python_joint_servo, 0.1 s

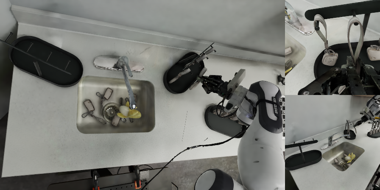R joints -35 45 -13 -78 65 107 70, 651 -385 299, 57 53 -63, 60 -79 -12, 10. Camera 441 204 1018, 15 -36 -92, -4 -93 36
arm.servo_j([-0.615, 0.794, -0.233, -1.362, 1.142, 1.868, 1.225])
arm.gripper.move(0.010)

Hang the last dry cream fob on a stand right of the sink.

arm.servo_j([-0.627, 0.840, -0.223, -1.298, 1.169, 1.839, 1.228])
arm.gripper.move(0.000)
